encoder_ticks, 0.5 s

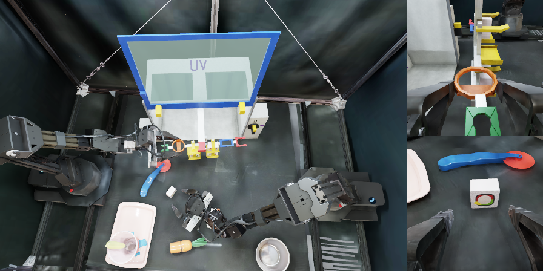R joints 22 40 14 70 -53 -35, -53 92 32, 47 81 -34, 86 -50 -1, 61. L joints 27 -8 64 27 -43 -14, 116 99 159, 13 -96 -26, -99 -13 -3, 45. Camera -192 -4 1000, 39 2 -92, 6 -100 1
2294,2500,2211,2843,1441,1647,61,2360,1956,2777,2361,1555,1892,45

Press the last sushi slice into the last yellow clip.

2282,2507,2199,2836,1445,1646,62,2361,1954,2776,2358,1553,1893,0
